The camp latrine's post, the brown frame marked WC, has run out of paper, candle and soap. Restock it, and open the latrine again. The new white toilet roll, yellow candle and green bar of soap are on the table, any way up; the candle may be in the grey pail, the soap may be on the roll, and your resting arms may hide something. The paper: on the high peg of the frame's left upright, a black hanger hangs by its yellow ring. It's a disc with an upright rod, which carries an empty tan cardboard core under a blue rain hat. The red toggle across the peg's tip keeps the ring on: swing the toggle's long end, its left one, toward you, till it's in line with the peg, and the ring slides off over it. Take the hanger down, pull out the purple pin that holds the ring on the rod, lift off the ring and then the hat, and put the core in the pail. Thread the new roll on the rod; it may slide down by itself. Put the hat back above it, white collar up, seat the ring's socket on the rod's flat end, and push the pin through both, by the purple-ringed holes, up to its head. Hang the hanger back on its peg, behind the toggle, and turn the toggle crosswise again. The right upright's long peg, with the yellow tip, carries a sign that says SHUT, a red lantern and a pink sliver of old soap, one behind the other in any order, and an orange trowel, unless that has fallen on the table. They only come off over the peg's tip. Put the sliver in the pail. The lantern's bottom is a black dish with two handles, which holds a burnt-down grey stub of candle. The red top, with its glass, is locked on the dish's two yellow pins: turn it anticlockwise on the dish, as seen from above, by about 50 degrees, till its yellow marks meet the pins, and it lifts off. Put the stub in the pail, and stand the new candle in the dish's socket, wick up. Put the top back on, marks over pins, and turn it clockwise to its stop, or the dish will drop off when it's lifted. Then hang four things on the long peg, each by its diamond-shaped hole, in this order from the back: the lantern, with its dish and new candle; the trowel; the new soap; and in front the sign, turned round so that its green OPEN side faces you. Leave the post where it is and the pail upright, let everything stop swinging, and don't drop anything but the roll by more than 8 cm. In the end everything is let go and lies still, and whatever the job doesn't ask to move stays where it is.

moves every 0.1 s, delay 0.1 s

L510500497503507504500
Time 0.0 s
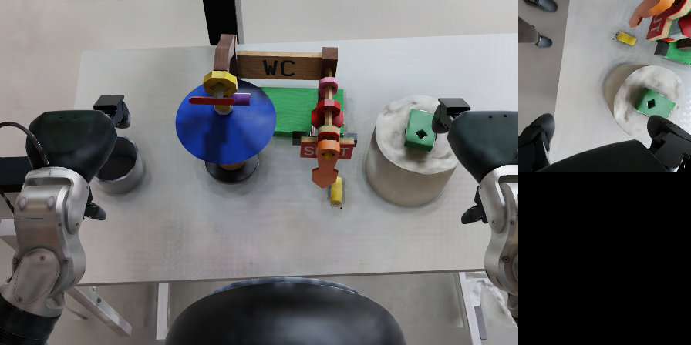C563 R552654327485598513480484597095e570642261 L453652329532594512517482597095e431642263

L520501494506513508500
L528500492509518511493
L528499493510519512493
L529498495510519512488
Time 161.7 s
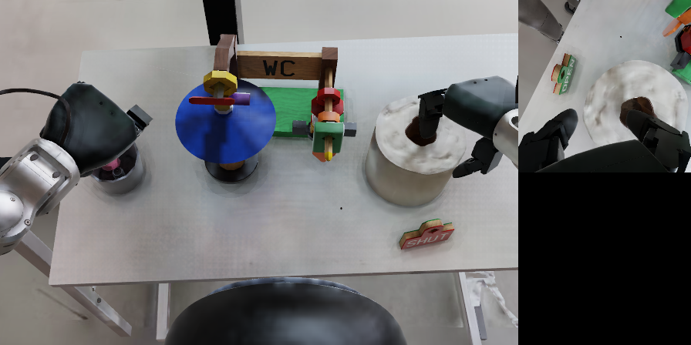C563 R554666340476596488452499588052e570609284 L449652334489598515573498569039e423607270

R499509498
R500509499
R501507500
R501506501
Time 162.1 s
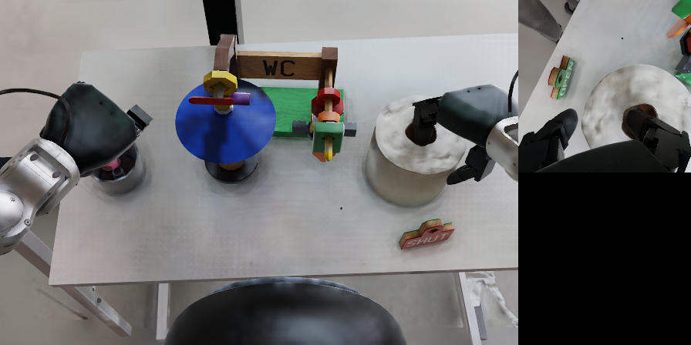C563 R553669340476596487451499587052e570611285 L449652334489598515573498569039e423607270

R501505502
R502503501
R502501501
R502500500
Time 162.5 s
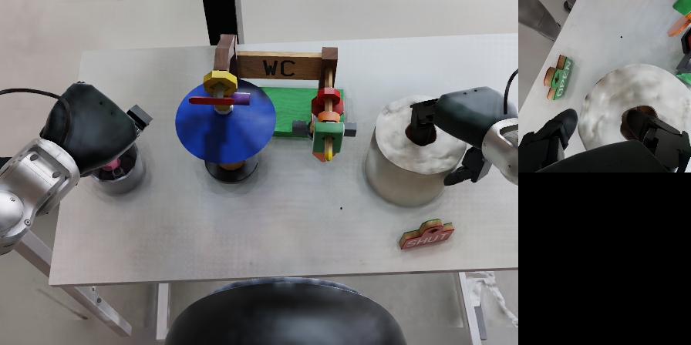C563 R552670340476596488452499587052e569612285 L449652334489598515573498569039e423607270

R502500500
R502500500
R502500500
R502500500500501499460
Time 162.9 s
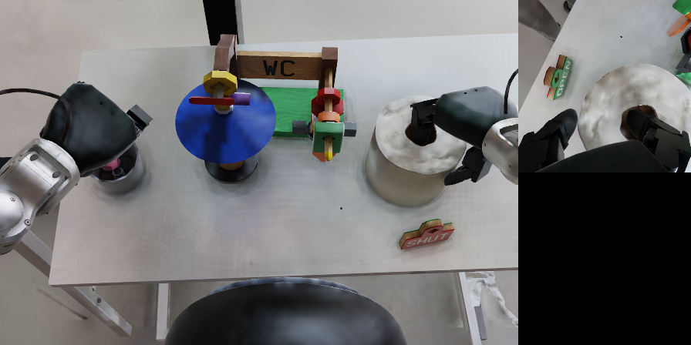C563 R553670340476596488452499587052e569612285 L449652334489598515573498569039e423607270

R502501499500501499460
R501500500500501500460
R500500500500500500461
R501500500500500500461
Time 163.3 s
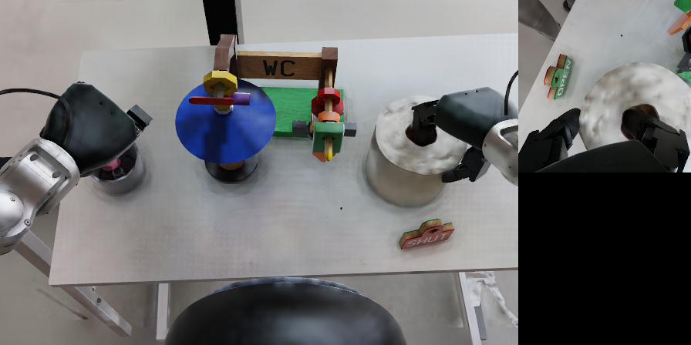C563 R553670340476596488452499588043e569612285 L449652334489598515573498569039e423607270

R501500500500500500461
hold
hold
hold
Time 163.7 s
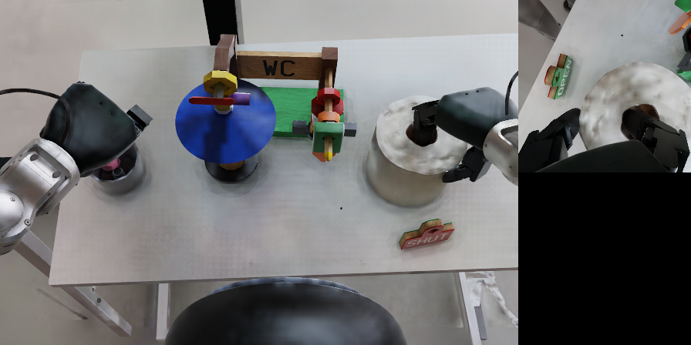C563 R553670340476596488452499588042e570611285 L449652334489598515573498569039e423607270

hold
R499490501
R499480501
R497470497
R495467493500498500490
R487467484500496501490
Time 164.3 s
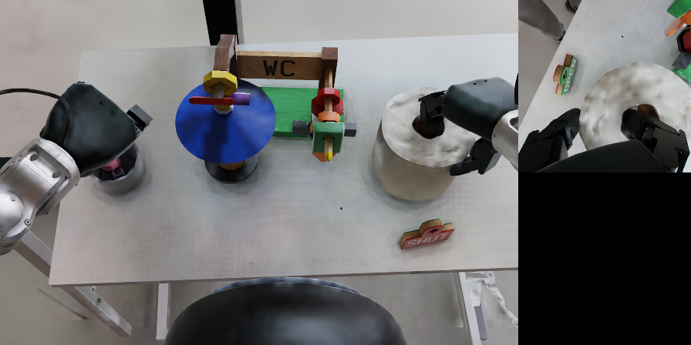C563 R554663340478597488452500588042e571607283 L449652334489598515573498569039e423607270

R480469477500494501490
R478472470500493501490
R477475467500492500490
R477481464499490500490
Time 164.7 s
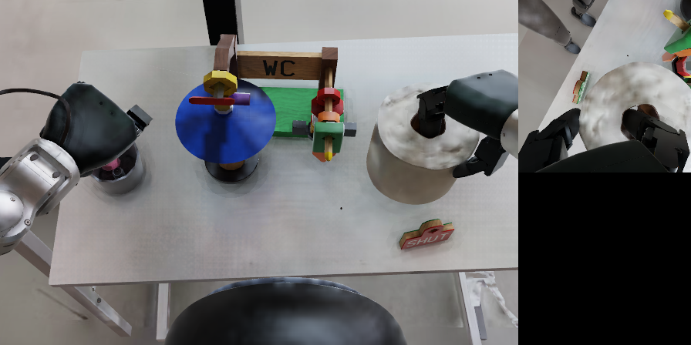C563 R550652332478597487449499586042e575599275 L449652334489598515573498569039e423607270

R477485463500488500490
R482491471500490500490
R480499472500488500490
R477506471500486499490
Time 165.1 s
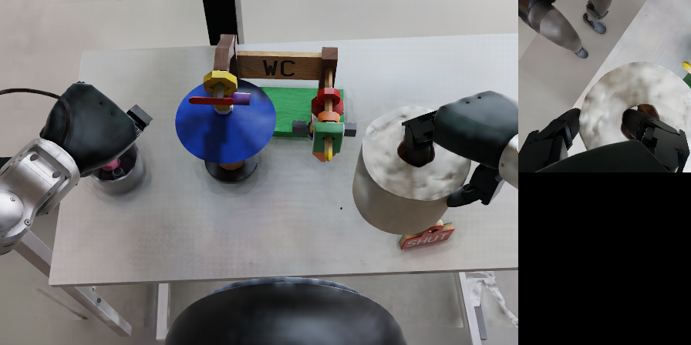C563 R544647320479597484440500580042e578596267 L449652334489598515573498569039e423607270

R482506477500489499490
R480510478500489500490
R477514477500489500490
R480511481500491500490
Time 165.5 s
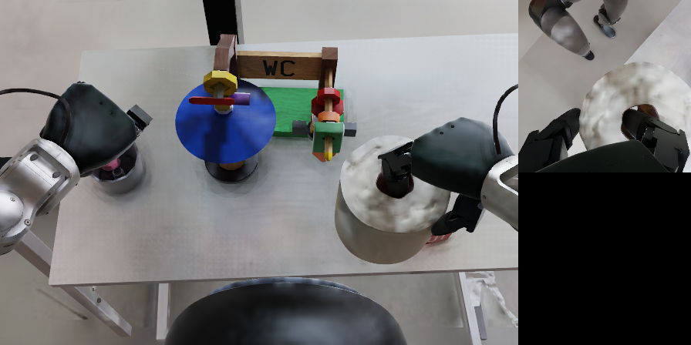C563 R538650313482597481431501572042e579596266 L449652334489598515573498569039e423607270

R476513483501491500490
R473518485501491501490
R475517486501491501490e497513516
R476518497501492500490e493517523
